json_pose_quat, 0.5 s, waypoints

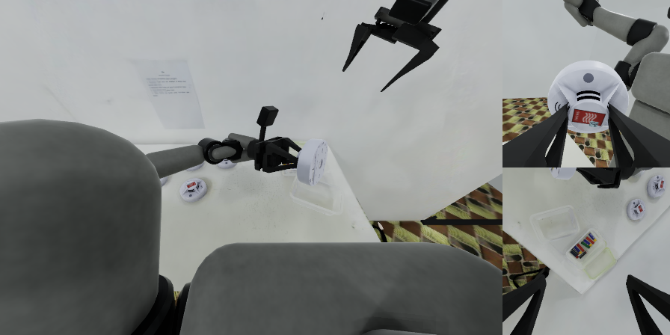R 441 -190 391, 0 35 -94, 65 71 26, 90. L 310 -47 264, -61 -75 27, -70 66 27, 43. Base. Camera 64 58 494, 70 1 -72, 0 -100 -1
{"right": {"position": [0.441, -0.190, 0.391], "rotation": [0.064, -0.343, -0.923, -0.164], "gripper": 0.090}, "left": {"position": [0.310, -0.047, 0.264], "rotation": [0.761, 0.335, -0.502, 0.237], "gripper": 0.043}, "base": [0.000, 0.000, 0.000]}

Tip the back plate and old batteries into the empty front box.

{"right": {"position": [0.423, -0.073, 0.418], "rotation": [0.062, -0.339, -0.924, -0.166]}, "left": {"position": [0.349, -0.008, 0.306], "rotation": [0.869, 0.264, -0.296, 0.296], "gripper": 0.000}}
